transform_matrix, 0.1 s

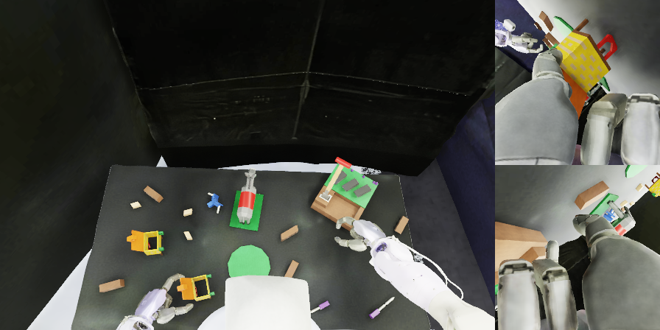R 439 -306 83, 12 65 -75, -96 27 8, 34, tips -42 -81 196, -38 -121 194, -18 -81 94, 4 -77 91, 19 -89 78. L 248 235 59, 21 -77 -60, 93 35 -13, 84, tips -57 56 197, -56 154 196, -19 77 97, 5 76 97, 19 85 80. Camera 75 38 1285, 47 -2 -88, -2 -100 1
right matrix: -0.258 -0.959 0.119 0.439 -0.714 0.272 0.645 -0.306 -0.651 0.081 -0.755 0.083; gripper: 0.034; thumb: -0.042 -0.081 0.196; index: -0.038 -0.121 0.194; middle: -0.018 -0.081 0.094; ring: 0.004 -0.077 0.091; little: 0.019 -0.089 0.078
left matrix: -0.310 0.928 0.206 0.248 0.535 0.349 -0.769 0.235 -0.786 -0.128 -0.605 0.059; gripper: 0.084; thumb: -0.057 0.056 0.197; index: -0.056 0.154 0.196; middle: -0.019 0.077 0.097; ring: 0.005 0.076 0.097; little: 0.019 0.085 0.080

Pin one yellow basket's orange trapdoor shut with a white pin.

right matrix: -0.135 -0.990 0.040 0.383 -0.792 0.133 0.596 -0.299 -0.595 0.049 -0.802 0.066; gripper: 0.036; thumb: -0.042 -0.082 0.196; index: -0.038 -0.120 0.194
left matrix: -0.310 0.928 0.205 0.248 0.534 0.348 -0.770 0.235 -0.787 -0.129 -0.604 0.060; gripper: 0.086; thumb: -0.056 0.056 0.197; index: -0.055 0.153 0.196
